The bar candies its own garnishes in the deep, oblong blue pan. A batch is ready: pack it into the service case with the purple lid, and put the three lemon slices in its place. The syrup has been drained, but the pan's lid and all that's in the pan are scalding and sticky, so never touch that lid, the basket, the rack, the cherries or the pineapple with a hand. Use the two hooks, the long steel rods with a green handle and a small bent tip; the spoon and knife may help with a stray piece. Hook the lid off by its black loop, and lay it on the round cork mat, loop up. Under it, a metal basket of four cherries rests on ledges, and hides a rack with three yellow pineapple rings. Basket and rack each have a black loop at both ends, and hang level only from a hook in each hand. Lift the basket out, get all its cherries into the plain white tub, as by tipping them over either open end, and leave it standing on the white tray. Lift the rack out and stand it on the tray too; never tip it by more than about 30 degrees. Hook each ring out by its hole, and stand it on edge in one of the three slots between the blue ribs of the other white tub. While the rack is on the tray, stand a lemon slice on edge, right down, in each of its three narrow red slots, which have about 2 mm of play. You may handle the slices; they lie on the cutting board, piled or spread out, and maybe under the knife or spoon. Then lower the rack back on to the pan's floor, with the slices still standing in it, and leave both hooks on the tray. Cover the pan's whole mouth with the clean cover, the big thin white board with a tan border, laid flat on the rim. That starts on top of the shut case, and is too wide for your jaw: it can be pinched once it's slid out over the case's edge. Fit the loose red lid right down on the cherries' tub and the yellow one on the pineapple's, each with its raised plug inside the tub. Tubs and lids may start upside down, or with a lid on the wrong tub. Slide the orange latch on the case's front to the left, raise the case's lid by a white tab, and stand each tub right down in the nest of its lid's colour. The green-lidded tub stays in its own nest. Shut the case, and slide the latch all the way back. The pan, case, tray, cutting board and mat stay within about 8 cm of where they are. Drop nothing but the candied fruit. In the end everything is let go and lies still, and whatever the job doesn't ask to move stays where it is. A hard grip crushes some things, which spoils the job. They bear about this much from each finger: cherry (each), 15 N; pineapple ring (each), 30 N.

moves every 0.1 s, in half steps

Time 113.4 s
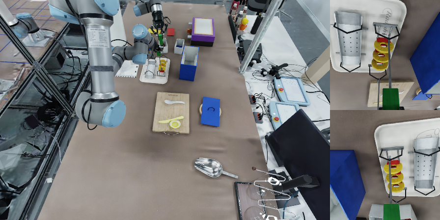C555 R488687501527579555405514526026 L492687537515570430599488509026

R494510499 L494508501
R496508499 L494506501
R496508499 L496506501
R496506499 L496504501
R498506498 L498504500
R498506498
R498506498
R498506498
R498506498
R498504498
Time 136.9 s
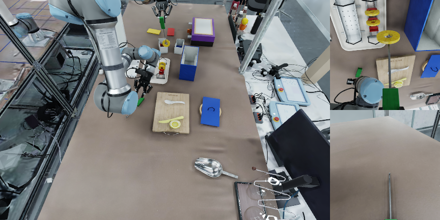C555 R454732436463564433413501549048 L495650526503574432598486488026

L499506496
L499504496
L500504498
L500504498
L500504498
L500504498
L500504498
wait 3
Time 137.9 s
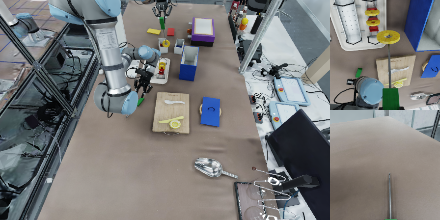C555 R454732436463564433413501549048 L495650526503574432598486488026

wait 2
L505504505
L521518522500502498490
L544540547499504496490
L573564584499504494490
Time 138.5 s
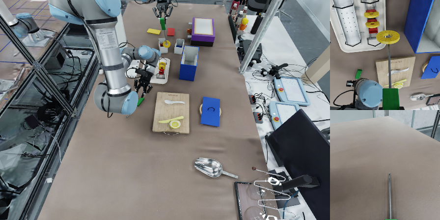C555 R454732436463564433413501549048 L496652527503574432598486488026

L598588625499506492490
L614604667499508492490
L621612706499508490490
L592586672499508492490
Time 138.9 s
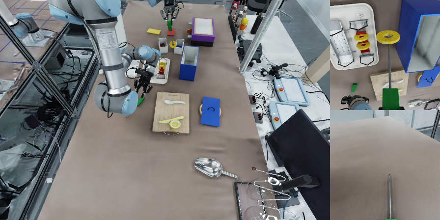C555 R454732436463564433413501549048 L510665545503573432597482485026

L585584697499508492490
L575578714499508492490
L566576738499508492490
L548558691499506494490
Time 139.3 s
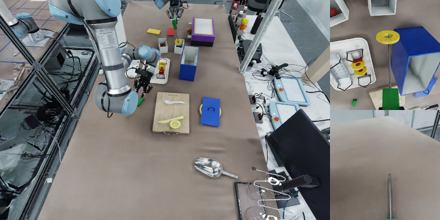C555 R454732436463564433413501549048 L519675569503573431596479482026

L534550687499506494490
L523540664499506494490
L515530635499504494490
L508518596
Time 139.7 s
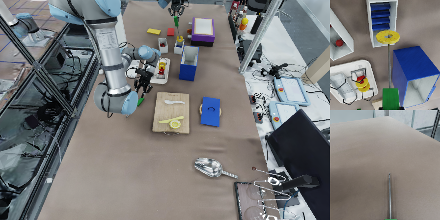C555 R454732436463564433413501549048 L523680589503572431595477480026

L505510558
L502504532
L502500516
L501500508
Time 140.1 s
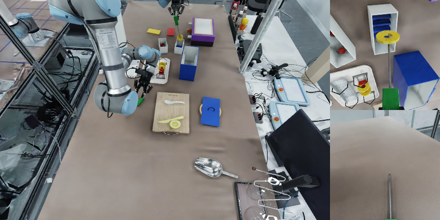C555 R454732436463564433413501549048 L523681595503572431595476480026

L502498504
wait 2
L502510500
L503522496
L505528493
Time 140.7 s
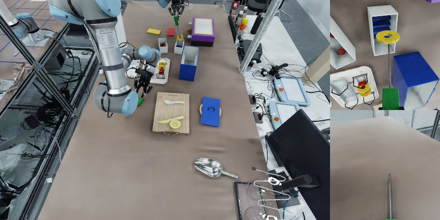C555 R454732436463564433413501549048 L523682595504572431595476480026

L503538494
L501542496
L502546498
L500542500
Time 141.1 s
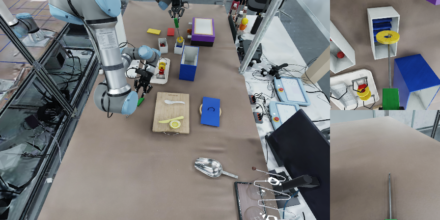C555 R454732436463564433413501549048 L524687595504572431595476480026

L500542500498502500490
L500544500
L500546500
L500542500
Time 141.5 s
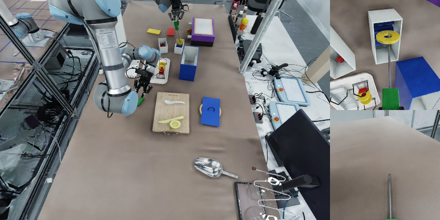C555 R454732436463564433413501549048 L524692595503572431595476479026

L500542500
L500544500
L500546500
L500542500498500500490
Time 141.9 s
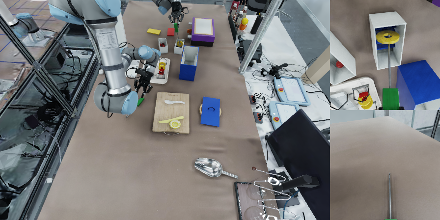C555 R454732436463564433413501549048 L524698595503572430595476479026

L499534508494500501490
L500528514492502503490
L501522522490502503490
L499520526490502503490
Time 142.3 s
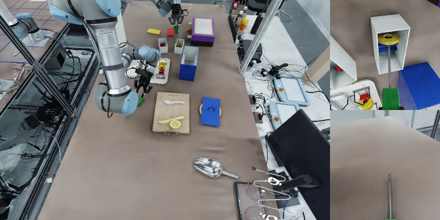C555 R454732436463564433413501549048 L524701596502570428595476479026

L501514520482504504490
L502510512474506505490
L501508504469508506490
L500506498465510506490
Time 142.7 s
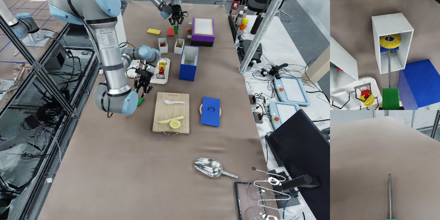C555 R454732436463564433413501549048 L524703598500564423595476480026

L499504496472508505490
L499500492480506504490
L499492494488504503490
L499482496
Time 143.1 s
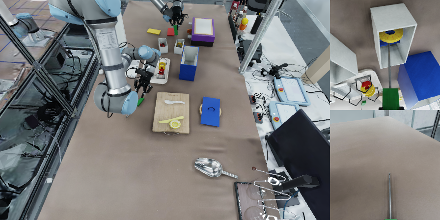C555 R454732436463564433413501549048 L523703597496555417595476479026

L499456494500500500490
L499430494504498499490
L499398490508498497490
L497376488510498497490
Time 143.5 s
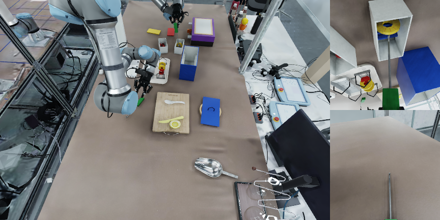C555 R454732436463564433413501549048 L523696597496556417595476479026

L497398490508498497490
L497426492506498497490
L498456496
L500476498
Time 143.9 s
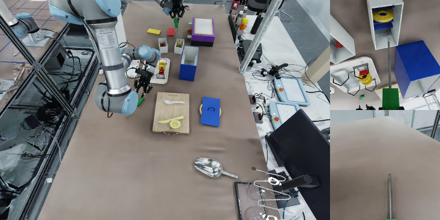C555 R454732436463564433413501549048 L523687596497558419595476479026

L500486500
L500492500
L500494500
L500496500
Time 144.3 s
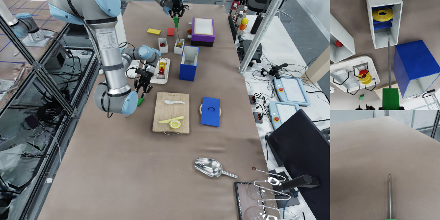C555 R454732436463564433413501549048 L523685596497559419595476480026

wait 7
L500502486
L497506448501498504490
L492510392501496506490
L480516325503492508490
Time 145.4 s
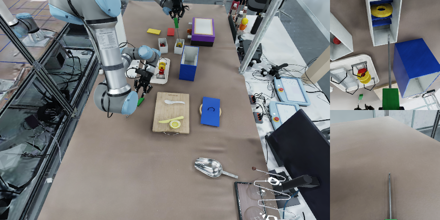C555 R454732436463564433413501549048 L523686590498559419595477480026

L460520265503490512490
L463516303503492510490
L439516274505490509490
L415514255507490509490
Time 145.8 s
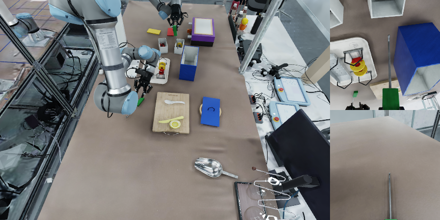C555 R454732436463564433413501549048 L519688565498560420597481484026

L425510302505490507490
L400506283507490507490
L380500281509490507490
L359494278511490509490
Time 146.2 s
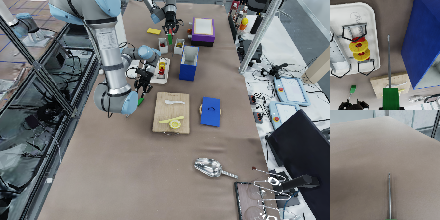C555 R454732436463564433413501549048 L508689538500562422598484488026

L384494329509494507490
L382488350509494505490
L394486376508496503490
L413488404506496503490
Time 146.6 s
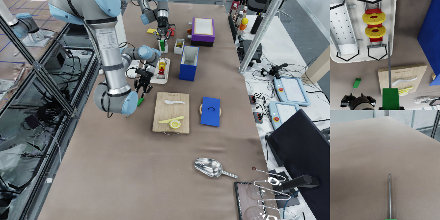C555 R454732436463564433413501549048 L494688519501566425599487490026

L437490433
L461494461
L477496479
L486498488
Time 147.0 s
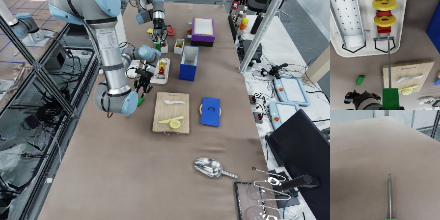C555 R454732436463564433413501549048 L488687513501567426599488490026

L493498493
L495498495
L496498497
L496498497
L496498497
L498498498
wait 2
L498512498
L498524500
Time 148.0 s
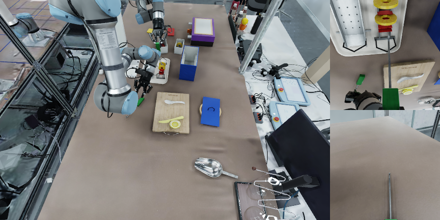C555 R454732436463564433413501549048 L488687512501567426599488490026

L498536500
L498538502
L501544504
L501546504
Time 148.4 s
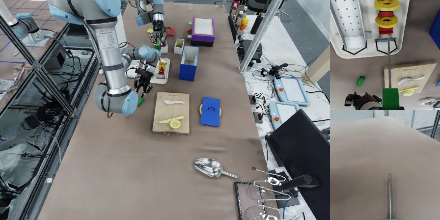C555 R454732436463564433413501549048 L487691512501566425599488490026

L501548504
L501544504
L499544504
L499546504
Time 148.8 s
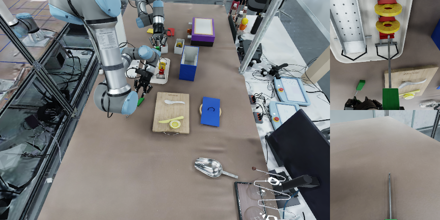C555 R454732436463564433413501549048 L487695512501566425599488490026

L499550504
L501544504
L501534506
L501522510
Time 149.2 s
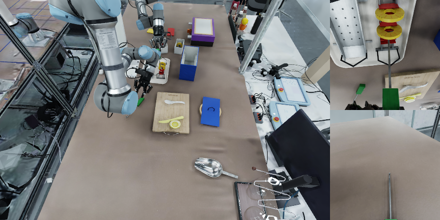C555 R454732436463564433413501549048 L487700513501566425599488490026

L502514512
L500508514
L500504516
L502498516502500500490
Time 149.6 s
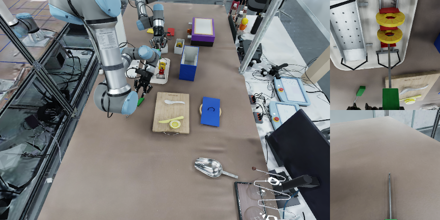C555 R454732436463564433413501549048 L487702514501567426599488490026

L502492516504500499490
L502490516
L504488518506500499490
L502488516506500499490
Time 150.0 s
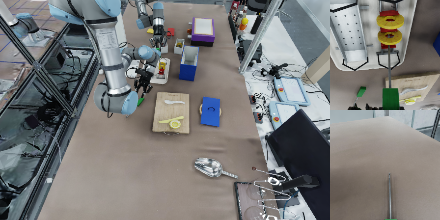C555 R454732436463564433413501549048 L487700516501568427599488490026

L503486512
L503486508506500499490
L502486504
L502484500
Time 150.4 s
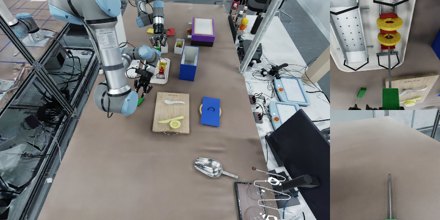C555 R454732436463564433413501549048 L488699517501570428599488490026

L501454496506498497490
L501424490508498497490
L500396488510498497490
L500376486512498498490
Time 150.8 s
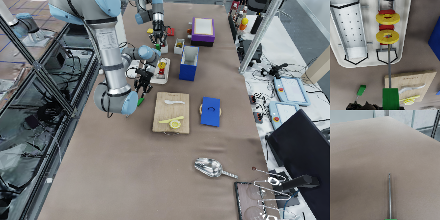C555 R454732436463564433413501549048 L488691516502572430599488490026

L501400490510498499490
L501428494506500499490
L502458498
L502480498
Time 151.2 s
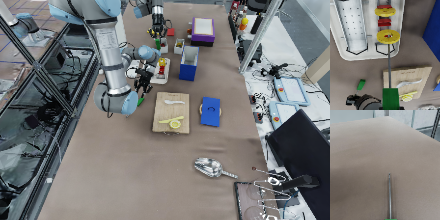C555 R454732436463564433413501549048 L488681515502574433599488490026

L500490500
L500496500
hold
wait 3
L511470521
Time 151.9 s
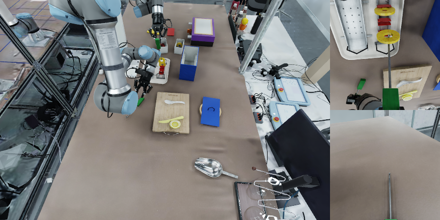C555 R454732436463564433413501549048 L487680515502574433599488490026

L519440540
L530412561500502498490
L534394574
L536384580499504496490
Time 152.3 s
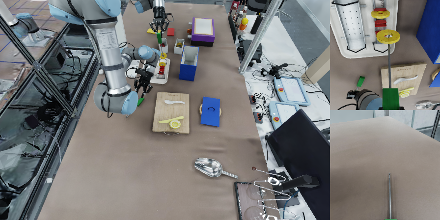C555 R454732436463564433413501549048 L490673520502574432599487490026

L537380584
L528408565
L520438546
L511466527
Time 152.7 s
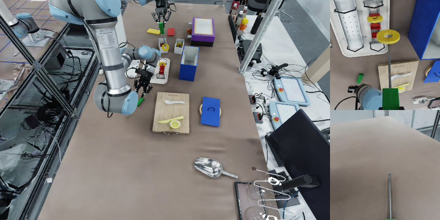C555 R454732436463564433413501549048 L494660528502573432598486488026

L506484513
L503494508
L501498504
hold
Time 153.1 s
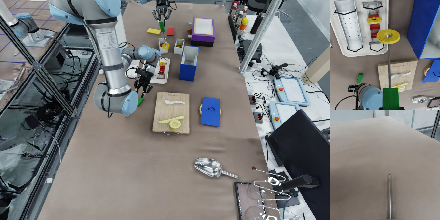C555 R454732436463564433413501549048 L495658530502573432598486488026

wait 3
L507506505
L523520523500502498490
L547538551499504496490
L576560587499506494490
L597578627499506492490
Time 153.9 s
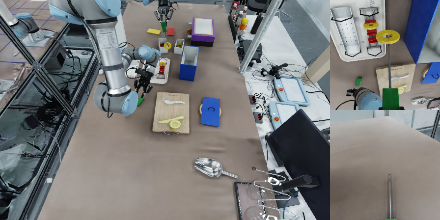C555 R454732436463564433413501549048 L499661535503573432598484487026

L612590667499508490490
L617594705499510490490
L590574668499508492490
L582568685499508492490
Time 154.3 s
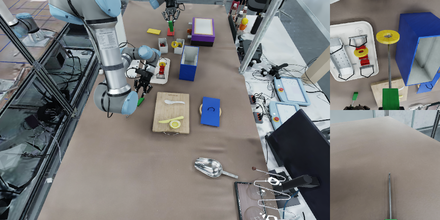C555 R454732436463564433413501549048 L511671553503573431597481484026

L571562695499508492490
L562558704499508492490
L549550695499506492490
L534538659499506494490
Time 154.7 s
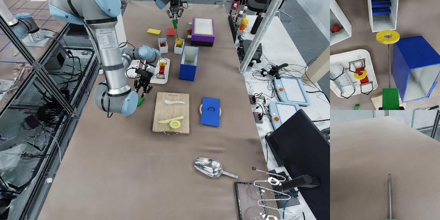C555 R454732436463564433413501549048 L520678579503572431595477481026

L520526608
L510516565
L506508533
L504506516
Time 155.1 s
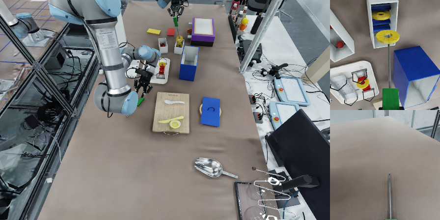C555 R454732436463564433413501549048 L522680589503572431595476479026

L503504508
L501502504
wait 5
L502512498
L503524496
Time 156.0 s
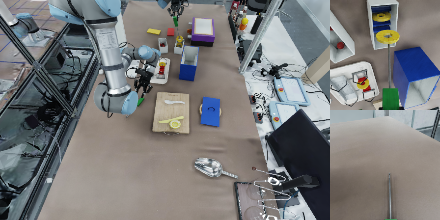C555 R454732436463564433413501549048 L522681590503572431595476479026

L503532494
L501540494
L501544496
L500548498
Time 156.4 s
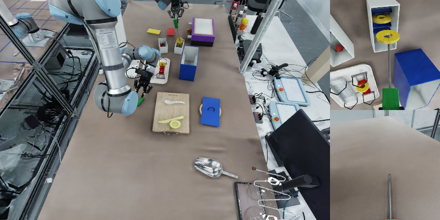C555 R454732436463564433413501549048 L522685589503572431595476479026

L500544498
L500546498
L500546500498500500490
L500548500
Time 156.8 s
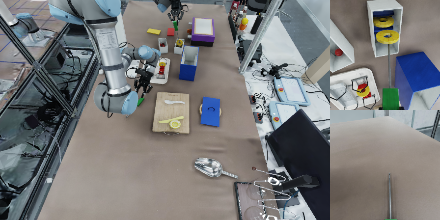C555 R454732436463564433413501549048 L522690589503572431595476479026

L500544500
L500546500
L500546500
L500548500
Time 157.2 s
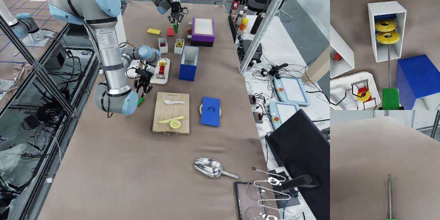C555 R454732436463564433413501549048 L522696590503571430595476479026

L500544500
L499538506496502501490
L500532514492502503490
L501526522490502503490
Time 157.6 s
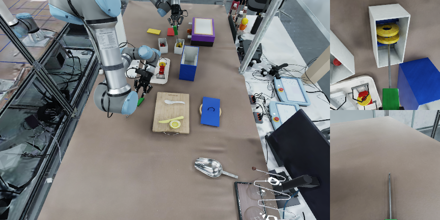C555 R454732436463564433413501549048 L522700590503571430595475479026

L501524526488502503490
L503518520482504504490
L502514512474506505490
L501512504469508508490
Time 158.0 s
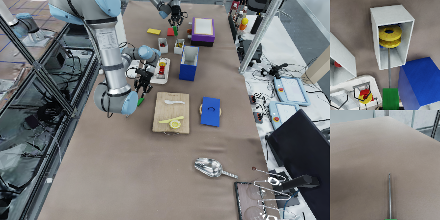C555 R454732436463564433413501549048 L522703593500565424595476479026

L500510498465510508490
L499506494473508507490
L499504492480506504490
L499494494490504503490
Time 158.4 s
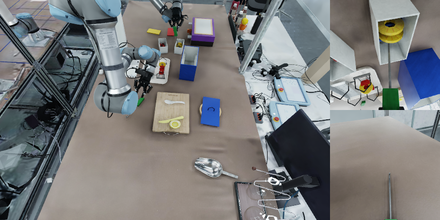C555 R454732436463564433413501549048 L522703592496556417595476479026

L499484496
L499458494500500500490
L499432494504498499490
L499400490508498497490
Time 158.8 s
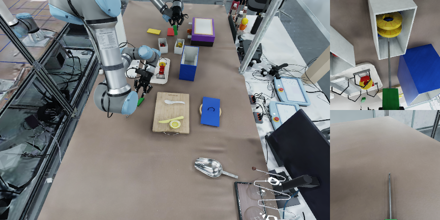C555 R454732436463564433413501549048 L522699592495555417595476479026

L497378488510496497490
L497400490508498497490
L497428492506498499490
L498458496
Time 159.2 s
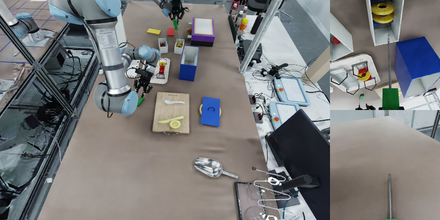C555 R454732436463564433413501549048 L522688590497558418595475479026

L500478498
L500490498
L500496498
hold
